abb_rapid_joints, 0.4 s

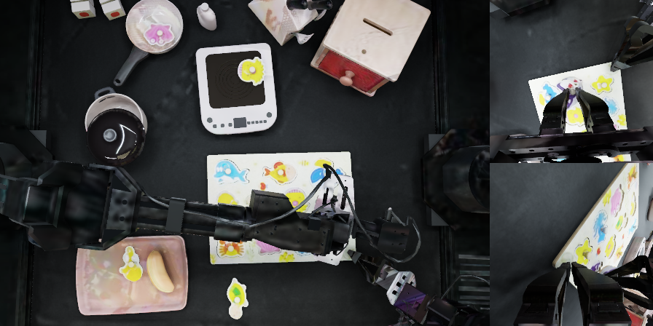R joints 66 12 50 -62 56 60, -152 -228 24, 39 63 -67, 36 57 74, 0. L joints -8 56 -50 9 60 1, -61 -191 45, 8 -41 -91, -98 13 -15, 10. Camera -12 3 677, 7 -2 -100, 1 -100 2
T_ROB_R: MoveAbsJ [65.9,11.7,50.4,-61.7,56.5,59.6], vmax, fine, tool0;
T_ROB_R: g_MoveTo 0.0;
T_ROB_L: MoveAbsJ [-7.6,56.5,-49.8,8.5,59.7,0.7], vmax, fine, tool0;
T_ROB_L: g_MoveTo 9.8;

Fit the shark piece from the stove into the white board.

T_ROB_R: MoveAbsJ [65.7,12.4,50.7,-60.3,55.3,59.2], vmax, fine, tool0;
T_ROB_L: MoveAbsJ [-8.1,57.9,-51.2,8.8,60.0,0.1], vmax, fine, tool0;
T_ROB_L: g_MoveTo 0.0;
